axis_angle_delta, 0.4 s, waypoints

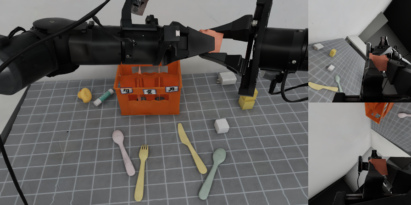R 320 -51 359, 45 88 -16, -72 25 -64, 28. L 316 -40 361, 14 -98 -15, -70 -20 69, 28. Camera 11 31 568, 67 3 -74, -1 -100 -4

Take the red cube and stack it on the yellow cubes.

right position: 0.0 0.0 0.1; rotation: -0.79 -0.60 -0.14 0.1; gripper: 2.2
left position: 0.1 0.0 -0.1; rotation: -0.73 0.68 0.08 0.5; gripper: 6.8
